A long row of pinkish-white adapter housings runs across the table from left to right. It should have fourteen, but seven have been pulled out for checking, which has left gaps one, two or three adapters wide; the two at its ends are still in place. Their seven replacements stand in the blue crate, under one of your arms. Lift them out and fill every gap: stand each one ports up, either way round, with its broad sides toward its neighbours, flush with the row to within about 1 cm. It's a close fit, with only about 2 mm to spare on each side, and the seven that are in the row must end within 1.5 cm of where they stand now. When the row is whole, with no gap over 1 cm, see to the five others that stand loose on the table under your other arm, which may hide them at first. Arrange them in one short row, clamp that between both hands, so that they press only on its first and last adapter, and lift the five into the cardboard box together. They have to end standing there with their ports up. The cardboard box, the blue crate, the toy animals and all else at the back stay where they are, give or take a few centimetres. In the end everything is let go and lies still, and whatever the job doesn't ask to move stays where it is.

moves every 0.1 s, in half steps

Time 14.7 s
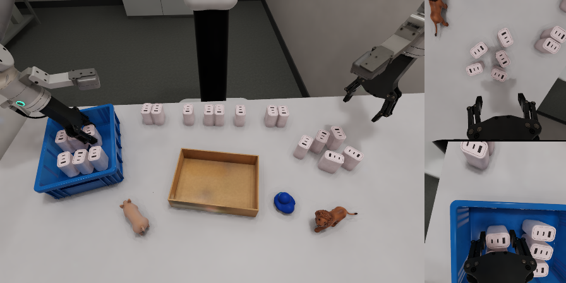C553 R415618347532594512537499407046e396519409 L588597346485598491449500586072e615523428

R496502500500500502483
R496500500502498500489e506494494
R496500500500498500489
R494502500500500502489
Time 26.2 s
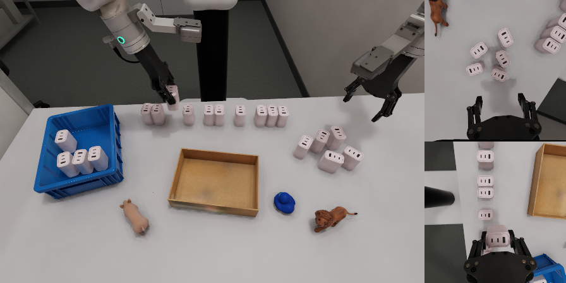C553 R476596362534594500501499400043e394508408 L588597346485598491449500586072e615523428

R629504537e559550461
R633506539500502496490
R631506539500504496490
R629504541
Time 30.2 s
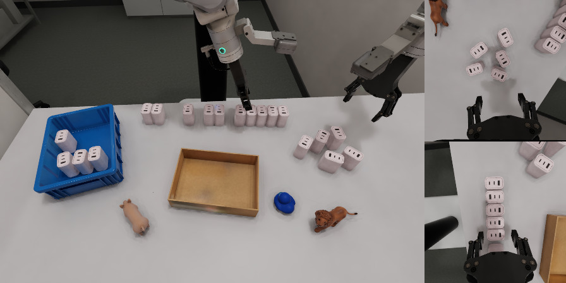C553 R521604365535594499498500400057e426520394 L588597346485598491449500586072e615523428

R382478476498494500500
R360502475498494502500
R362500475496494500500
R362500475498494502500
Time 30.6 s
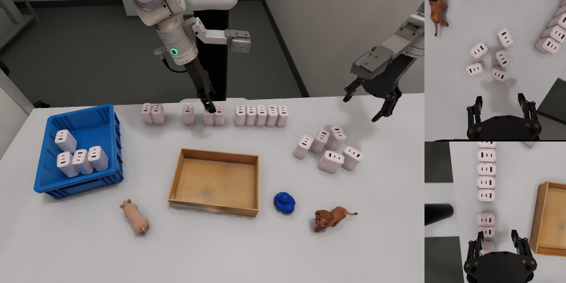C553 R495603360535594499504498400057e407512399 L588597346485598491449500586072e615523428

R364500477498494502500
R364500475498494500500
R362502477498496500500
R363502473498496502500
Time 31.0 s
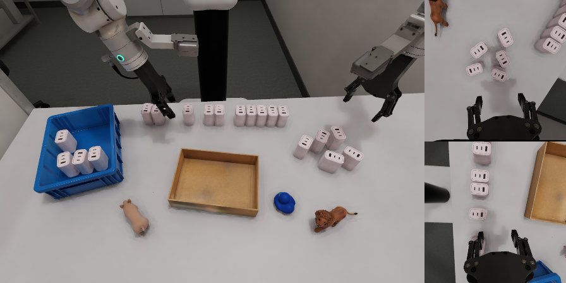C553 R468603356536593500509497401057e394507407 L588597346485598491449500586072e615523428

R363502473498496502500
R363500473498496502500e459502543
R362502475498496500500e465508539
R366502475498496498500
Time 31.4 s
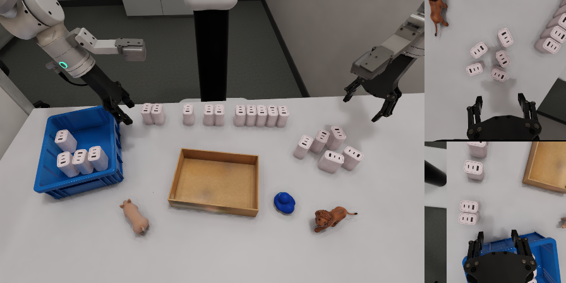C553 R442603351536593501515495401057e387507415 L588597346485598491449500586072e615523428

R362504475498496502500
R362504475498498502500
R362504475498498500500
R362506477500496502500
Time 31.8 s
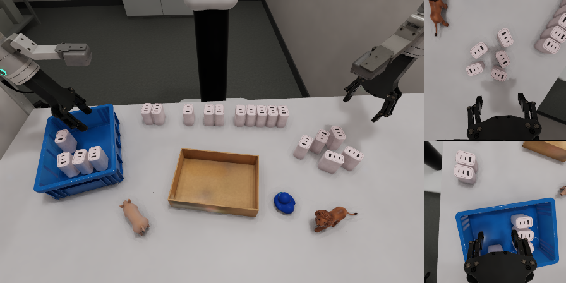C553 R414603346536593501520493402057e386508416 L588597346485598491449500586072e615523428

R366508477500496502500
R410532482
R448556491
R484542500
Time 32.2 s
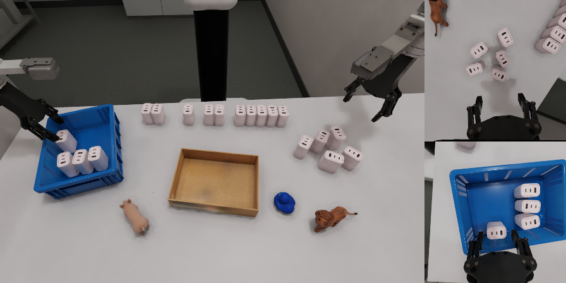C553 R398609343535594501522493403057e391513412 L588597346485598491449500586072e615523428

R496514502
hold
R504500498
hold
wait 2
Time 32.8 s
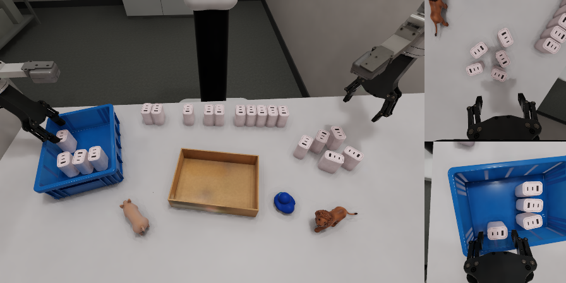C553 R398610343535594501521493402057e392515411 L588597346485598491449500586072e615523428

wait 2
R500518498
R500536496
R502542498
R500538500
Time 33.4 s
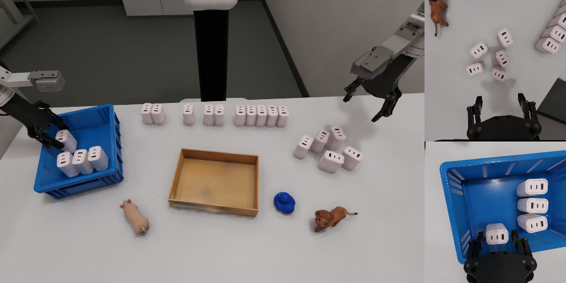C553 R398616342535594501521493402057e395519409 L588597346485598491449500586072e615523428

R500522502500500500474
R500510502500500500474
R500502500500500500483
R500500500500500500488
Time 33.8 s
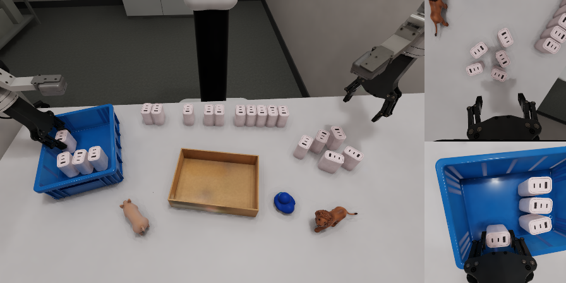C553 R398618342535594501521493402044e397520408 L588597346485598491449500586072e615523428

R500500500500500500488
R500500500500498500488
R502470500
R502440500
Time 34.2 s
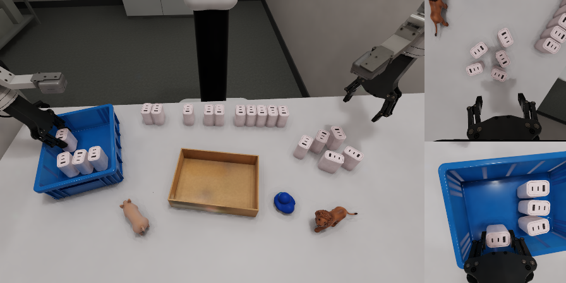C553 R399615342536593501521493402044e395518410 L588597346485598491449500586072e615523428

R496404498
R496390500
R534406509498502502490
R572430518500504502490
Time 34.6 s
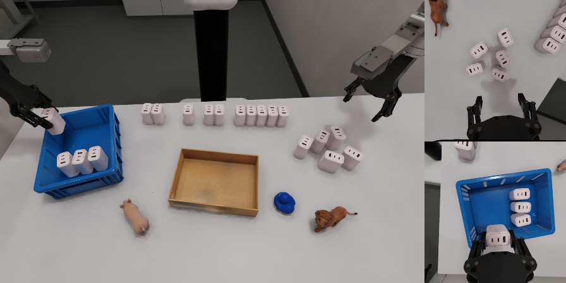C553 R403597344535594501518494402044e385506416 L588597346485598491449500586072e615523428

R607466532500502498490
R621490535500504500490
R625504543502504500490e492482510
R627504543502504500490
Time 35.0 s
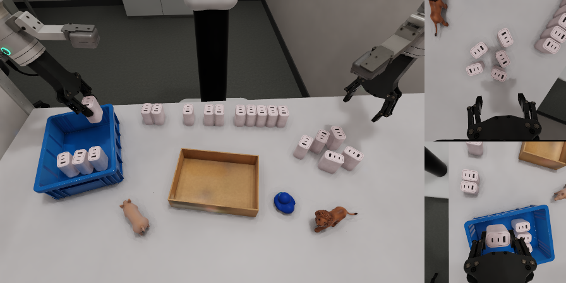C553 R427595350535594499513494401044e382502420 L588597346485598491449500586072e615523428

R625504543504506500490
R629504543504504500490
R631504543502504500490
R633504543502504498490
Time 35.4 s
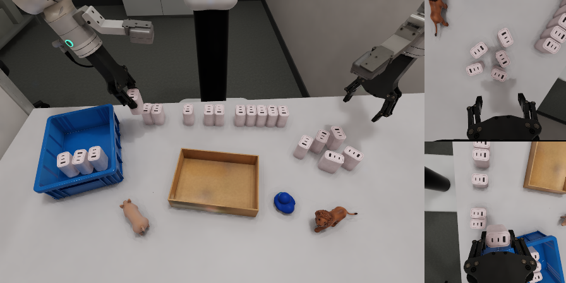C553 R452596358534594499507496400044e385502417 L588597346485598491449500586072e615523428

R631506543502504498490e529530467
R631506543502504500490e537536463
R633506545504504498490
R633506545504506498490
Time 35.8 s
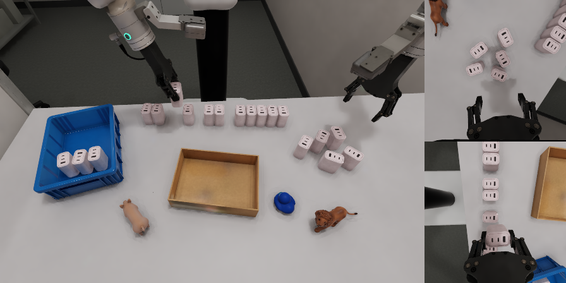C553 R478597365534594498501498400044e393509409 L588597346485598491449500586072e615523428

R631506543502506498490
R633506545502504498490
R621514543504504498490
R611522538
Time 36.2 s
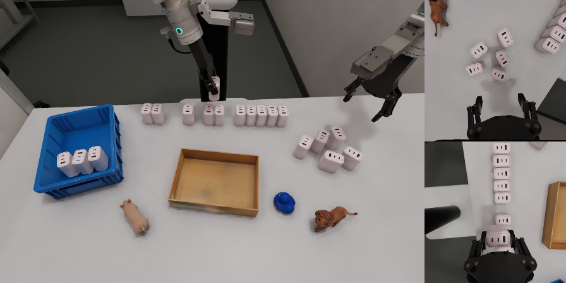C553 R503599373534594498497499400044e406518401 L588597346485598491449500586072e615523428

R577530526
R556530519
R524520507
R510506504
